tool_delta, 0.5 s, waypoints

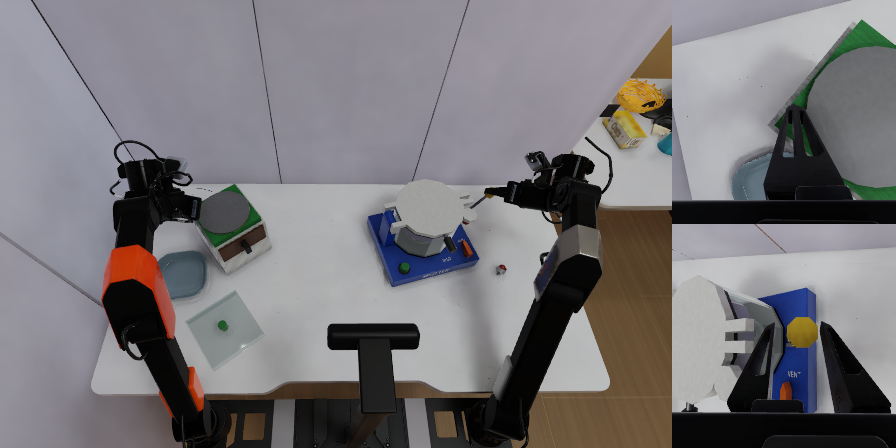R 414 780 589, -57 59 57, 80 55 23, 36. L -328 760 536, 15 75 65, 97 0 -23, 0. Camera 943, 2 85 53, 100 -2 0

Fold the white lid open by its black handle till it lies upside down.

R468477458504510506501 L500500500500500500500
